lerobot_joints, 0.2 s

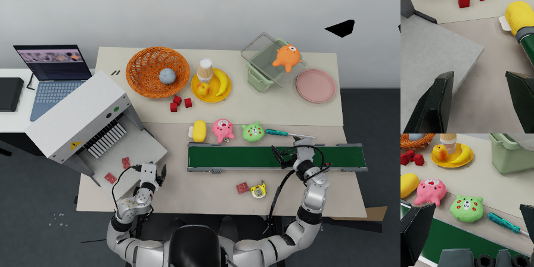R joints -29 -67 -27 4 39 57 46, 351 -293 226, 84 34 -43, 38 -93 -1, 82. L joints -21 47 11 -42 -98 69 53, 298 153 123, 85 -17 -50, -20 -98 1, 48. Camera 79 -5 1034, 36 0 -93, 0 -100 0
{"right_j1.pos": -28.6, "right_j2.pos": -67.2, "right_j3.pos": -26.9, "right_j4.pos": 4.1, "right_j5.pos": 38.7, "right_j6.pos": 57.2, "right_j7.pos": 46.3, "right_grip.pos": 100, "left_j1.pos": -20.5, "left_j2.pos": 47.1, "left_j3.pos": 11.3, "left_j4.pos": -41.8, "left_j5.pos": -97.9, "left_j6.pos": 69.1, "left_j7.pos": 53.5, "left_grip.pos": 58}

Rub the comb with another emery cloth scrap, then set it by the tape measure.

{"right_j1.pos": -28.6, "right_j2.pos": -67.2, "right_j3.pos": -26.9, "right_j4.pos": 4.1, "right_j5.pos": 38.7, "right_j6.pos": 57.2, "right_j7.pos": 46.3, "right_grip.pos": 100, "left_j1.pos": -15.1, "left_j2.pos": 51.2, "left_j3.pos": 17.8, "left_j4.pos": -39.4, "left_j5.pos": -96.9, "left_j6.pos": 66.6, "left_j7.pos": 51.8, "left_grip.pos": 59}
